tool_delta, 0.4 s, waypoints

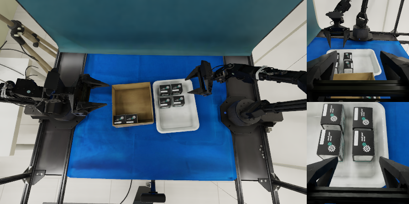R 188 706 299, -76 65 -8, -9 1 100, 69. L -178 509 180, 100 0 0, 0 -5 -100, 70. Camera 802, 0 96 28, 100 0 0

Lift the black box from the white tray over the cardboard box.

R491509558499499501500 L500500500
